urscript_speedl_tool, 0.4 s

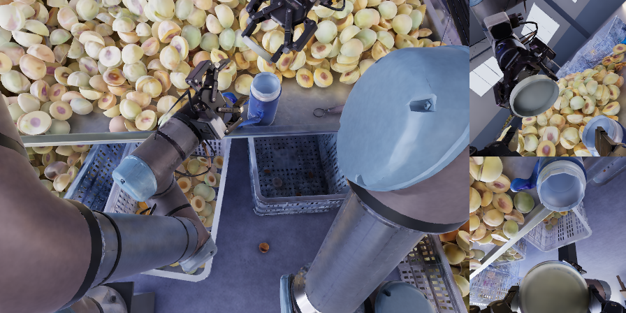R 63 449 444, -57 63 -53, 70 3 -71, 78. L 18 492 398, 59 8 81, 47 78 -42, 87. Camera 760, 3 92 40, 100 -3 0

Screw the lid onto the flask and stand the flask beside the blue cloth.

speedl(in_tool([0.046, 0.005, 0.008, -0.05, 0.49, -0.04]), a=5) # right
rq_move(145) # right
speedl(in_tool([-0.032, 0.042, 0.018, -0.06, -0.03, -0.49]), a=5) # left
rq_move(0) # left
